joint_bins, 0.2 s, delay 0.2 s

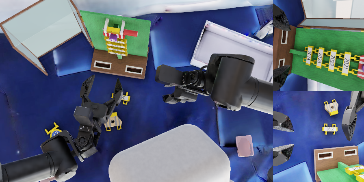R joints -36 -48 52 -133 -43 82 14, 328 -97 105, 14 35 -93, 94 -35 1, 32. L joints -34 52 -101 -104 49 -37 47, 410 99 105, 90 -35 -25, -32 -94 14, 82. Camera 151 33 1132, 18 -3 -98, -15 -99 0

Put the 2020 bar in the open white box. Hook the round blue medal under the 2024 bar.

126 160 136 151 134 134 117 92 111 164 136 96 202 168 112 227
